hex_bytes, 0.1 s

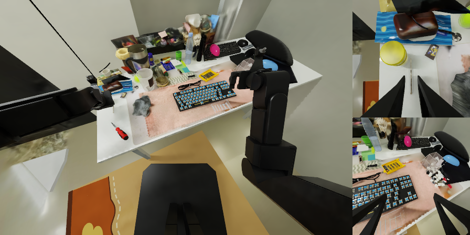R 303 301 384, 10 56 82, 99 -13 -3, 99. L -348 405 323, -17 84 51, 95 0 32, 26. Base. Camera 447, 0 86 50, 100 0 0

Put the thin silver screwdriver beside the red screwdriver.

8008008008008008000207A07FF8337FC7F4807BB5800800800
